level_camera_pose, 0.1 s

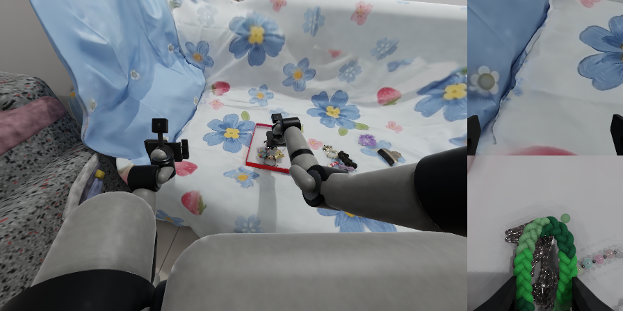R 191 572 632, -7 81 58, 100 1 10, 35. L -216 436 477, -2 37 93, 100 0 2, 89. Base. Camera 617, 0 72 69, 100 -1 0
R548643408493581558600501510035 L446609369498537593600500502089 B500500500

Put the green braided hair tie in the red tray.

R548644408493582557600501510050 L446609369498537593600501502089
